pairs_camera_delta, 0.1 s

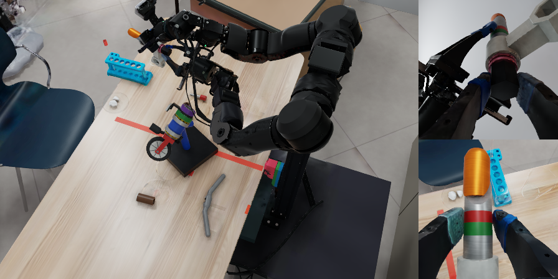R -189 -297 1320, -60 0 80, 58 -68 44, 24. L -125 -256 1293, -84 -48 24, -40 86 31, 21. Camera 1240, 0 -56 -83

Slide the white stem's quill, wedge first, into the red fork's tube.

R: position x=+1 y=+2 z=+0 rotation rx=-0.8 ry=+0.3 rz=-0.4 grip=-24 | L: position x=-1 y=-1 z=+0 rotation rx=+0.1 ry=-0.2 rz=-0.2 grip=+19
